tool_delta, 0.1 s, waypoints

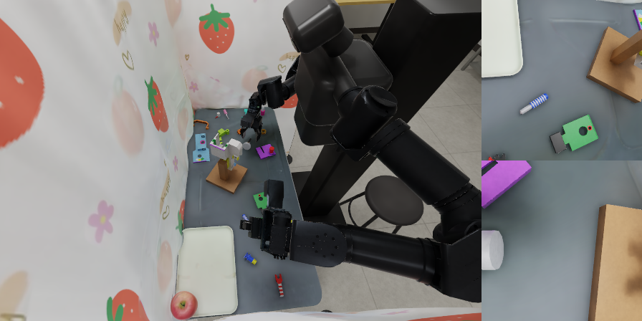R 48 883 740, -10 95 -28, -93 1 36, 62. L 41 700 231, -23 89 38, 97 26 -1, 59. Camera 956, 0 83 56, 100 0 0

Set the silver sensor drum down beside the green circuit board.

R503507512499499499501 L500499499500500500499
